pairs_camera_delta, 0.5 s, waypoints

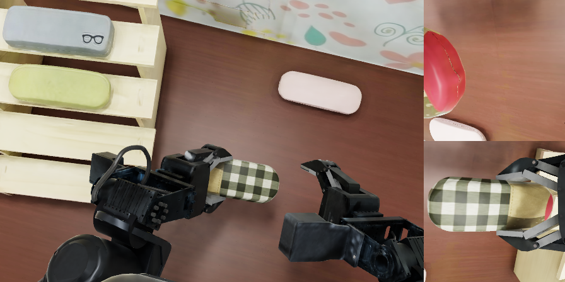R 136 79 724, -42 -25 87, 17 -97 -20, 79. L 13 56 778, 55 -8 83, 16 -97 -20, 61. Camera 932, 0 -24 -97

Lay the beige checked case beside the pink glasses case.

R: position x=+0 y=+0 z=+0 rotation rx=+0.0 ry=+0.0 rz=+0.0 grip=+1 | L: position x=+53 y=-3 z=+12 rotation rx=-0.1 ry=+0.7 rz=+0.9 grip=-42
